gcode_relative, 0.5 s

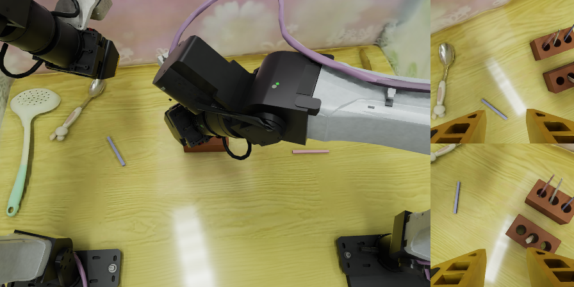R 222 69 191, 48 38 -79, 57 -82 -5, 33. L 304 213 232, 38 -21 -90, -33 -94 8, 32. Camera -44 45 634, 43 -4 -90, -5 -100 2

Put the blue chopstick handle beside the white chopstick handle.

T1 G91 G1 X-14.6 Y93.9 Z-74.7 A0.5 B-2.1 C-0.3 S33.6
T2 G91 G1 X-0.1 Y-0.3 Z-0.8 A0.1 B-0.2 C0.1 S32.5
